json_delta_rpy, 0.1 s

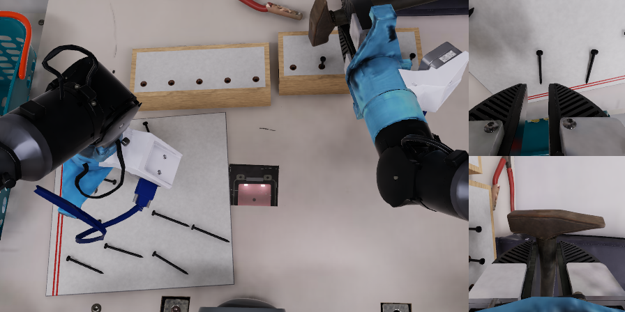R 414 -86 147, 96 20 -20, 21 0 98, 20. L 243 246 56, 8 33 -94, -97 24 0, 20. Camera 1 -1 708, 37 8 -93, 4 -100 -7

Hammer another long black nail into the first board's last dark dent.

{"right": {"grip": 0.00}, "left": {"position": {"x": 0.1, "y": 0.0, "z": -8.2}, "rotation": {"roll": 0.1, "pitch": 0.1, "yaw": -0.3}, "grip": 0.15}}
